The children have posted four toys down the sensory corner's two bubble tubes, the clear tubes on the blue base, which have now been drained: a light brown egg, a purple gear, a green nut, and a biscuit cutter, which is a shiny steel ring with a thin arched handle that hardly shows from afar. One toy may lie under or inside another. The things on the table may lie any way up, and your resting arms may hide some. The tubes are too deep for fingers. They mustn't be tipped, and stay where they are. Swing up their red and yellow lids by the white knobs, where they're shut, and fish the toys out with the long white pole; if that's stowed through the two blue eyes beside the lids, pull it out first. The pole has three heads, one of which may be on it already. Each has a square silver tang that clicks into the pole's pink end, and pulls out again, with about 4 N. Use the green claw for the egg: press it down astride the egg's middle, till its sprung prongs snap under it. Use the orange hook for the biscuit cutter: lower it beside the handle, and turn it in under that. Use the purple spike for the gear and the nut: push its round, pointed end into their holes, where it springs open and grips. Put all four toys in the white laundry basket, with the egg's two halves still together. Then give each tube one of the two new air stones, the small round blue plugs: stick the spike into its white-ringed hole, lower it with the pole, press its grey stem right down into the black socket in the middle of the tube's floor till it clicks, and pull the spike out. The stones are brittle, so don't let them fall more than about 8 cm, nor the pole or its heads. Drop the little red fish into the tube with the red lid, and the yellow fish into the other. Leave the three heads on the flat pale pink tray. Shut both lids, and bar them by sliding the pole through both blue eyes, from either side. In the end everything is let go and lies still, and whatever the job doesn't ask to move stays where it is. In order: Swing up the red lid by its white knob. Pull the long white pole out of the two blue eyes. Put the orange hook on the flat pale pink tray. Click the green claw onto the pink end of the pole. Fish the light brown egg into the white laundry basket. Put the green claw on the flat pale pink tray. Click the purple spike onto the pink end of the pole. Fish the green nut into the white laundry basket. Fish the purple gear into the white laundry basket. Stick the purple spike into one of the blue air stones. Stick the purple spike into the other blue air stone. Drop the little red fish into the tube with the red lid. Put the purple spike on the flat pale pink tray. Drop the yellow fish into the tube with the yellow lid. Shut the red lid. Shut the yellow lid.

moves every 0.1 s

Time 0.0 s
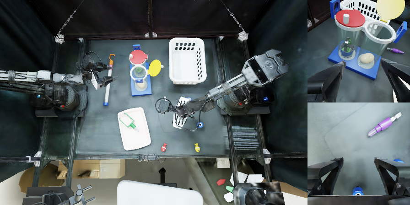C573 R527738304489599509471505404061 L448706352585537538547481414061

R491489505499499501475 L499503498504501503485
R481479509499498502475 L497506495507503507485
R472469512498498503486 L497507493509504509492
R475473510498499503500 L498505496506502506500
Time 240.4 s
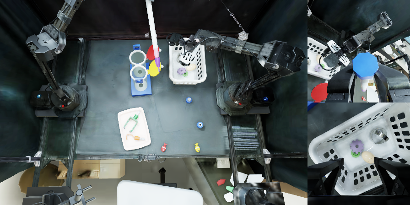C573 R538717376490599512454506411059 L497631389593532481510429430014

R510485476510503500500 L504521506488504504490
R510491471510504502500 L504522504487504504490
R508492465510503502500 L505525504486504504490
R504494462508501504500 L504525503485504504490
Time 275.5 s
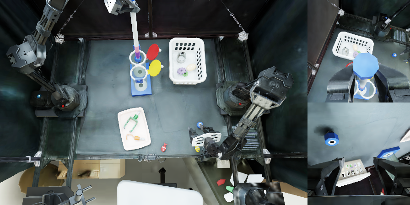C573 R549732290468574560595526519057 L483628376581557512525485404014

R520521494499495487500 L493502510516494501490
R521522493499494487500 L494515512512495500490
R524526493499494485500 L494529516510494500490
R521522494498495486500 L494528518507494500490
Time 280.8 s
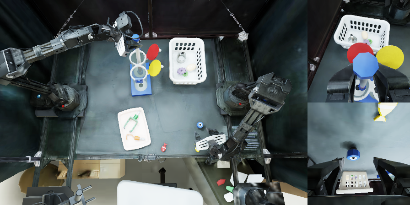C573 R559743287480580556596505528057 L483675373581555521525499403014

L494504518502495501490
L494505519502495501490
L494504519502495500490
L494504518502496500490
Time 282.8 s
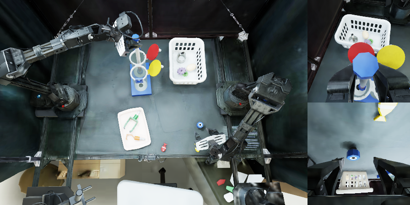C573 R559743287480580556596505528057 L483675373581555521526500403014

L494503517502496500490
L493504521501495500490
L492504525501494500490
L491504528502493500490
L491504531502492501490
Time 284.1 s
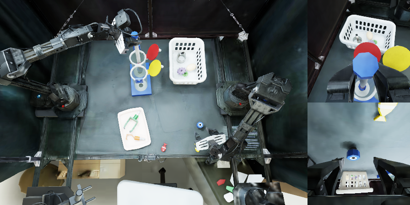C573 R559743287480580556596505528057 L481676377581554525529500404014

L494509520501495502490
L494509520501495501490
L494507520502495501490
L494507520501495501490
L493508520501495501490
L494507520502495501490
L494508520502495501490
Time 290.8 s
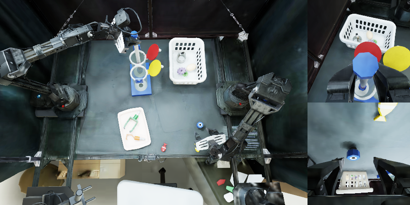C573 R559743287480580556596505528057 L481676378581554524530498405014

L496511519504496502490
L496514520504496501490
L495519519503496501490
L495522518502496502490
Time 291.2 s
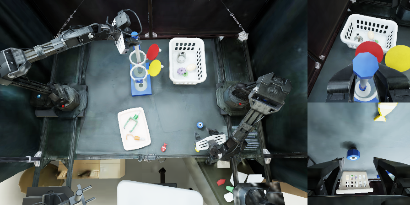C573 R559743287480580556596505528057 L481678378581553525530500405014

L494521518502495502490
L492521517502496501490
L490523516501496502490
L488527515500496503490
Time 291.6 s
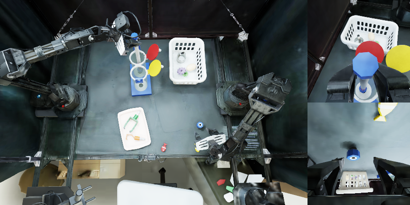C573 R559743287480580556596505528057 L481679378582550526530501405014

L487529514500496504490
L488528515500496505490
L490528516499496506490
L490527516499496506490
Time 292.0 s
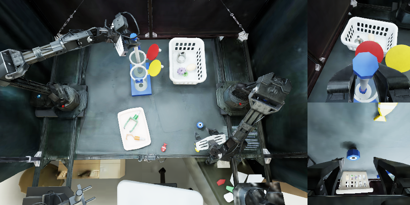C573 R559743287480580556596505528057 L481679378583549527530501405014

L491527516499496506490
L494518517499496506490
L498510518499496507490
L497503518499496506490
L496495519501496504490
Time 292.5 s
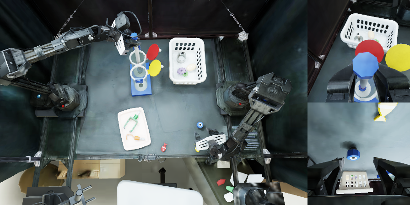C573 R559743287480580556596505528057 L481679378581553526531500405014

L495489518501496503490
L496482519502496501490
L496473518502496501490
L497465518502496500490
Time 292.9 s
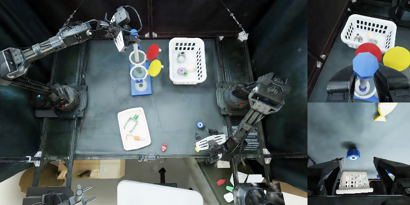C573 R559743287480580556596505528057 L481671378580555525530500405014

L496459518503496500490
L496458518503496500490
L497473518502496500490
L497489519502496500490
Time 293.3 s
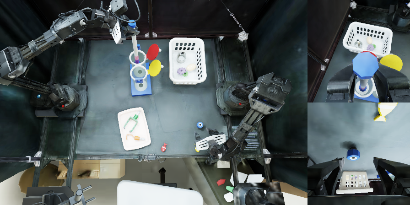C573 R559743287480580556596505528057 L481659377580555525530500405014

L497499520502495500490
L497501520502495500490
L497501519502495500490
L498501519502496500490
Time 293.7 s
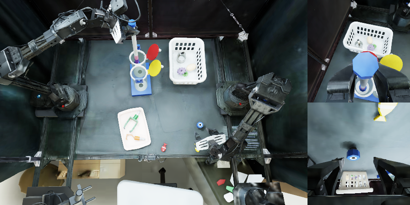C573 R559743287480580556596505528057 L480659378580555525530500405014

L498500518502496500490
L497501520502495500490
L497501520502495499490
L497501519502496499490
L497502519502496500490
L496502520502495500490
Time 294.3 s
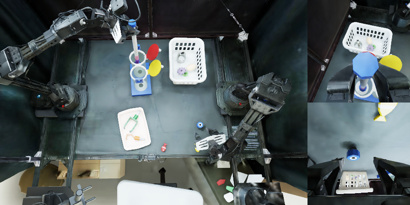C573 R559743287480580556596505528057 L481658377580555525530500405014

L496502520502495500490
L497502520502495500490
L496501519502495500490
L497502519502496500490
L497502519502496500490
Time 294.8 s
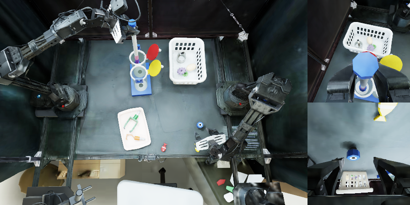C573 R559743287480580556596505528057 L481658378580555525530500405014

L497502519502496500490
L497502519502496500490
L497502520502496500490
L497515520502495500490
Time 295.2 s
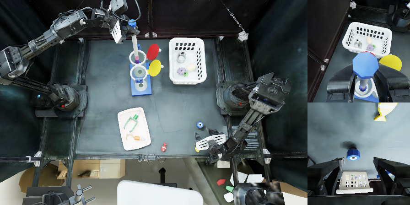C573 R559743287480580556596505528057 L481659377580555525530500405014

L497529521503495500490
L496527519502496500490
L494524518502496500490
L494525518502496499490
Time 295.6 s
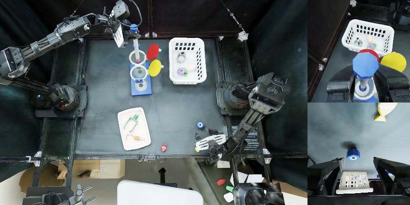C573 R559743287480580556596505528057 L482665378580554525530500405014

L494525518502495499490
L494518518502495500490
L493515518502496500490
L493515517502496500490
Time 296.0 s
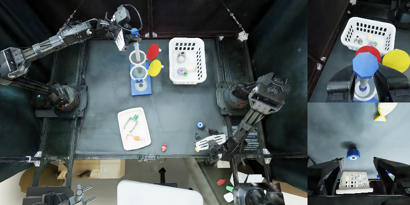C573 R559743287480580556596505528057 L482672378580554525530500405014

L494512518503496500490
L494512517502496500490
L494512517502496500490
L493511517502496501490
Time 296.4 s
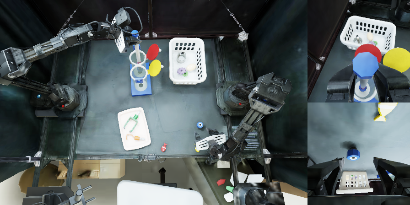C573 R559743287480580556596505528057 L482675378581553525530500405014

L493512517502496501490
L494512517502496501490
L494512517502496501490
L494510517502496501490
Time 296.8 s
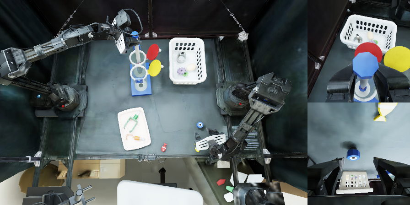C573 R559743287480580556596505528057 L482676378581554525530500405014

L494508517502496500490
L494507517502496500490
L494507517502496501490
L494506517502496501490
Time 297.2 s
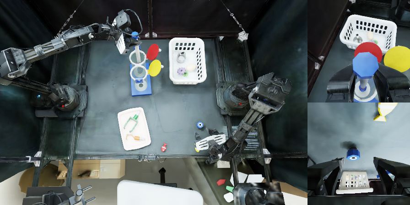C573 R559743287480580556596505528057 L482677378581553525530500405014

L494507517502496501490
L494506517502496501490
L494506517502496501490
L494506517502496501490
L494506517502496501490
L494506516502496501490
L494506517502496501490
L495505514501496501490
L495505514501496501490
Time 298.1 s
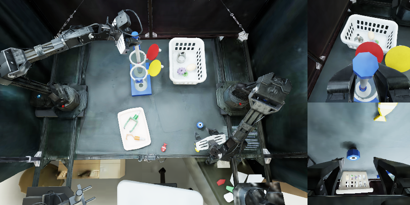C573 R559743287480580556596505528057 L482677378581553526530501405014

L495505514501497501490
L495503513501497500490
L495505513501497500490
L495504514501497500490
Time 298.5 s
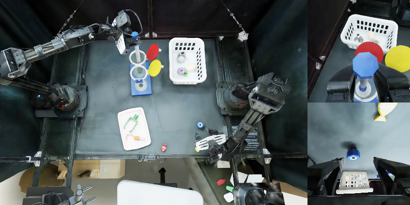C573 R559743287480580556596505528057 L482677378581553526530501405014

L495504513501497501490
L495504514501496501490
L495504514501496501490
L496504513501497500490
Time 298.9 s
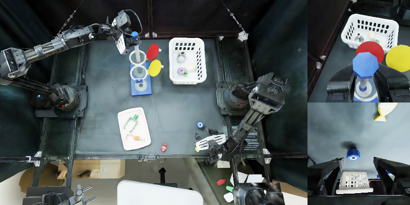C573 R559743287480580556596505528057 L481677378580553526530501405014

L495503513501497500490
L496503513501497500490
L495504513501497501490
L495505513501497501490
L495504513501497501490
L495504513501497501490
L495504513501497501490
L495504513501496501490
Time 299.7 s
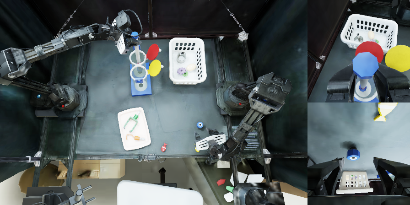C573 R559743287480580556596505528057 L481677378580553526530501405014

L495504514501496500490
L496503513501497500490
L496503512
L496504513501497501490
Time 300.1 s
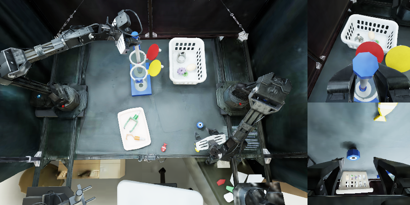C573 R559743287480580556596505528058 L482677378581553526530501405014

L495504513501497501490
L496506512501497501490
L497507511500497501490
L497509511
L496512511
L496513512
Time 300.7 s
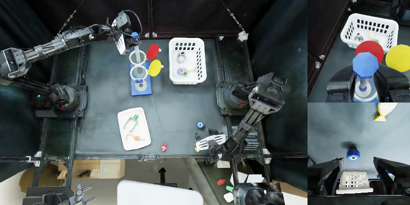C573 R559743287480580556596505528058 L481678378580553526531500405014

L496513512
L496515512
L497513512
L497511512
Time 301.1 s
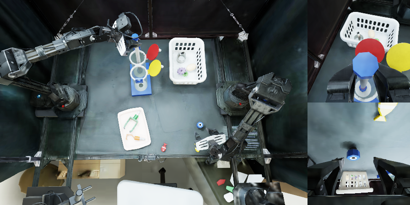C573 R559743287480580556596505528058 L481681378580553526531500405014

L497509511
L496508512501498501490
L496507512
L496507512501497501490
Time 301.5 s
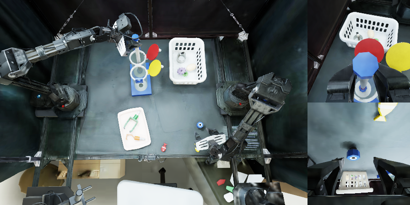C573 R559743287480580556596505528058 L482681378581553525530500404014

L496507513501496501490
L496507512501497501490
L496507512501497502490
L495507513500497502490
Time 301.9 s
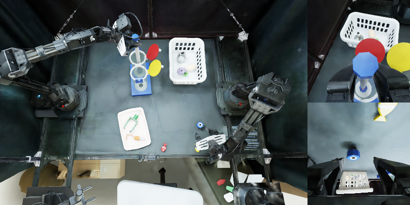C573 R559743287480580556596505528058 L482681378581553526530501405014

L496507512500497501490
L496506512501497501490
L496506512501497501490
L496506512501497501490
L496506512
L496505512
L496507512
L494510511
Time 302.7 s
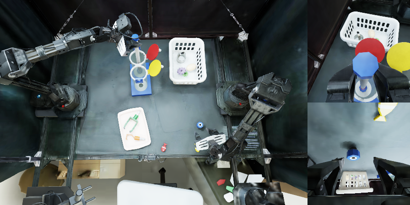C573 R559743287480580556596505528058 L481681378580553526530500405014

L493513510501497501490
L491513509
L490514508
L490517508
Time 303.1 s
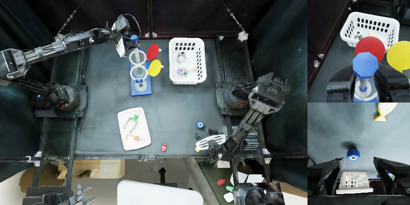C573 R559743287480580556596505528058 L480682378581552527531500405014

L490520508500498503490
L491520509500498504490
L493519509500498504490
L494519509500498504490
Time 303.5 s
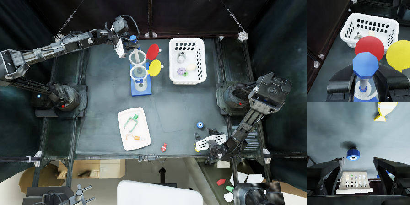C573 R559743287480580556596505528058 L480682377582550527531500405014

L494519509499498504490
L498511512499498505490
L503504515499498505490
L504497515500498504490
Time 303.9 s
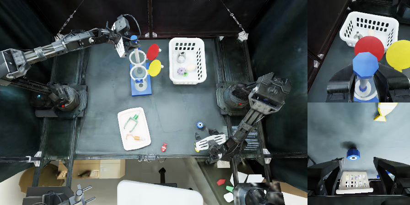C573 R559743287480580556596505528058 L481682377581553526530500405014

L502492515500497502490
L501486515501497501490
L500483514502497500490
L499474514502497500490
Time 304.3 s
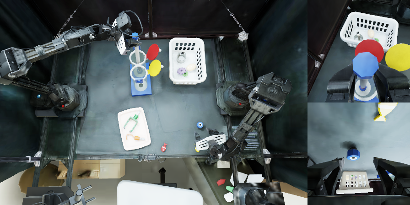C573 R559743287480580556596505528058 L481679378580555525530500405014

L497469513501497500490
L497463511501497499490
L496461511502497499490
L496472512502497499490
